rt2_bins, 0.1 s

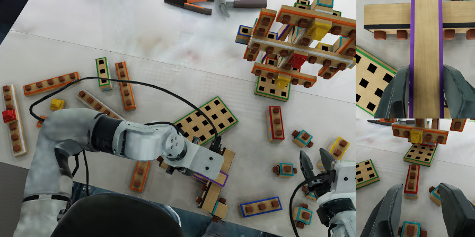R 296 -279 142, 90 29 -32, 30 -95 -1, 39. L 226 -39 80, 0 -41 -91, -97 21 -10, 31. Camera 90 -33 687, 37 9 -92, 24 -97 0

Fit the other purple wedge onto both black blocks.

0 128 128 128 128 128 128 134 128 128 128 130 135 129 255
